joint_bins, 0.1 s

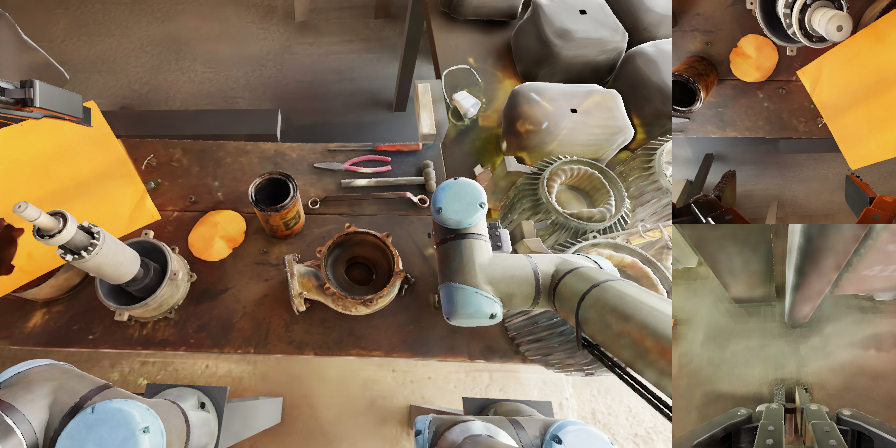R joints 91 -91 144 -144 -104 -89, 323 -231 16, -1 -24 -97, -100 0 1, 12. L joints 73 -125 112 -105 -81 -14, 381 373 417, 48 2 -88, 0 100 3, 87. Camera 81 -8 755, 43 4 -90, 4 -100 -3

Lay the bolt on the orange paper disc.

128 121 125 138 128 128 1 126 131 128 127 125 124 139
